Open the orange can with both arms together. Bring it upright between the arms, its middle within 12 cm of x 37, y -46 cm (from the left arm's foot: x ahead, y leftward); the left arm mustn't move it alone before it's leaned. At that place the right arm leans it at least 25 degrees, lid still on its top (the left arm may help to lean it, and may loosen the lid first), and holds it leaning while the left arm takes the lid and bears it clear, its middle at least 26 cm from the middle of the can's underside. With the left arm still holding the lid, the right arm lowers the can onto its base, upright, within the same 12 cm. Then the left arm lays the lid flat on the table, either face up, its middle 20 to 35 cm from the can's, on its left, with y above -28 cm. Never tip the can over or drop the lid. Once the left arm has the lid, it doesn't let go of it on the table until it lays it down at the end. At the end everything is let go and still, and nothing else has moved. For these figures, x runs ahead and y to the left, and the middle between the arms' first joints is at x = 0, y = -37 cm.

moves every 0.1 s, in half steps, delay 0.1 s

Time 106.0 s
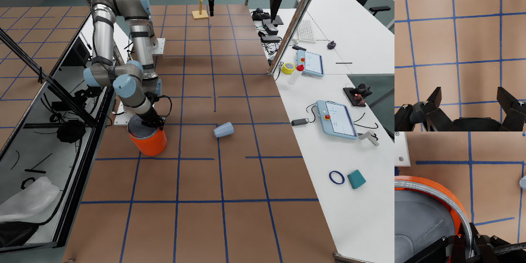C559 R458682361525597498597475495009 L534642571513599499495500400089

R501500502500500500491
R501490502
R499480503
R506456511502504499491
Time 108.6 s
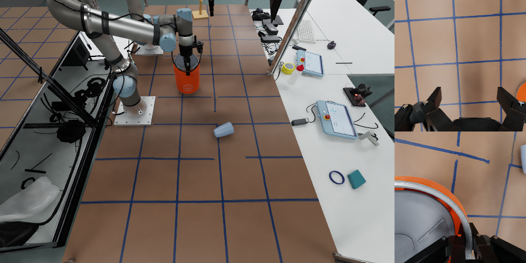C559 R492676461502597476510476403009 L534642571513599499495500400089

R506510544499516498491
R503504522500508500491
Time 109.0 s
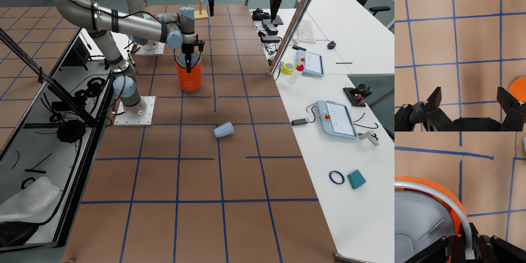C559 R492678468500597475501475403009 L534642571513599499495500400089

R503496501
R503496501
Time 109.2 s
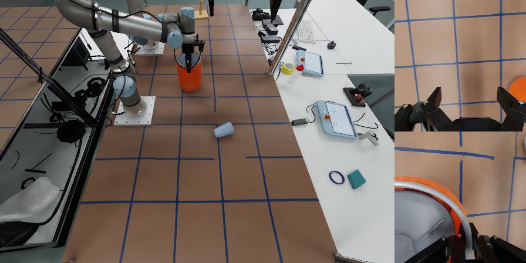C559 R493678468500597475501475403009 L534642571513599499495500400089

hold
hold
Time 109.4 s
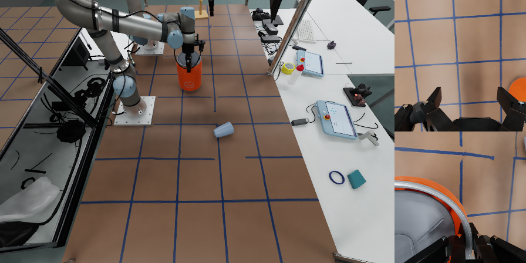C559 R493678468500597475501475403009 L534642571513599499495500400089

hold
hold
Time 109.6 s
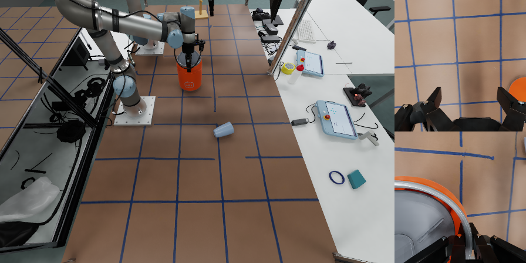C559 R493678468500597475501475403009 L534642571513599499495500400089

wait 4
R499508498
R499514498
R497522499
R498526501
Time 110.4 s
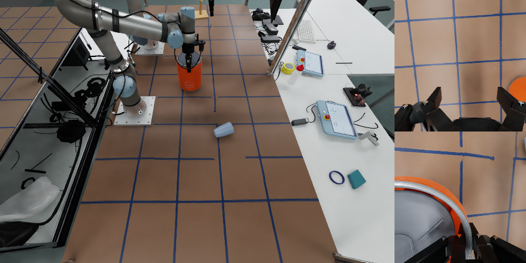C559 R493678468500597476501476403009 L534642571513599499495500400089

R498526501
R500524500
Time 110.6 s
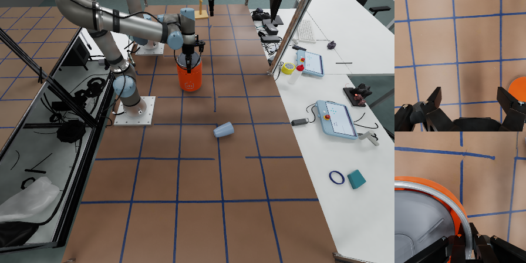C559 R493679468500597476501476403009 L534642571513599499495500400089

R500516500500500500518
R500510500500500500518
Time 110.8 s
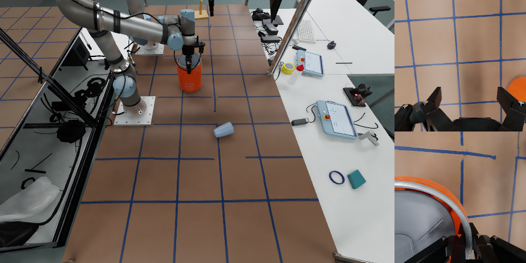C559 R493680468500597476501476403009 L534642571513599499495500400089

R500506500500500500518
R498504501500500500518
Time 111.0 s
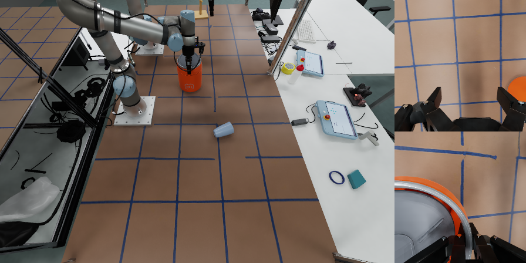C559 R493681468500597476501476403012 L534642571513599499495500400089

R498504501500500500512
hold
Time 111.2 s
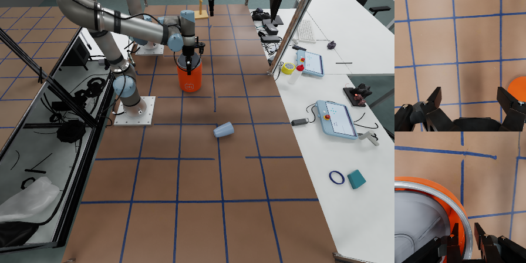C559 R493681468500597476501476403027 L534642571513599499495500400089

hold
hold
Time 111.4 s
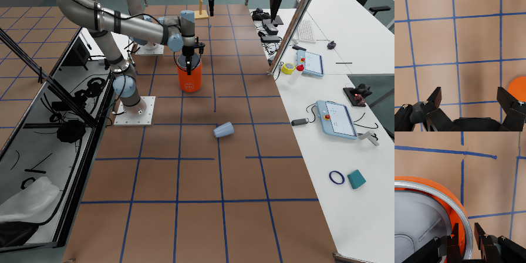C559 R493682468500597476501476403027 L534642571513599499495500400089

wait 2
R499488503
R500476506
R500448513 L496502489
